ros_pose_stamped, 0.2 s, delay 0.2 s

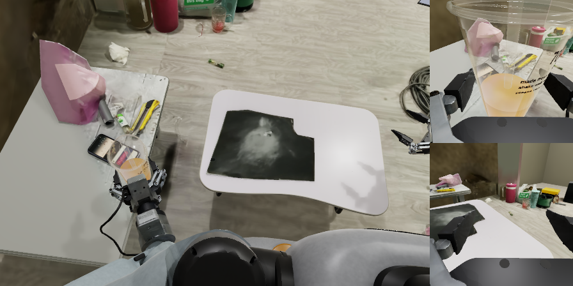R 517 -285 178, 58 81 -6, 82 -58 0, 92. L 273 450 170, 83 49 -26, 51 -86 0, 83. Camera -34 232 923, 47 1 -88, 12 -99 5
right_pose: {position: {x: 0.5172, y: -0.2846, z: 0.1780}, orientation: {x: -0.646, y: -0.334, z: -0.610, w: 0.315}}
right_gripper: {position: 0.0922}
left_pose: {position: {x: 0.2727, y: 0.4500, z: 0.1702}, orientation: {x: -0.765, y: -0.211, z: -0.587, w: 0.161}}
left_gripper: {position: 0.0835}

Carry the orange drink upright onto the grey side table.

right_pose: {position: {x: 0.5172, y: -0.2847, z: 0.1778}, orientation: {x: -0.646, y: -0.333, z: -0.610, w: 0.315}}
left_pose: {position: {x: 0.2444, y: 0.4969, z: 0.1711}, orientation: {x: -0.746, y: -0.271, z: -0.573, w: 0.203}}
left_gripper: {position: 0.0804}
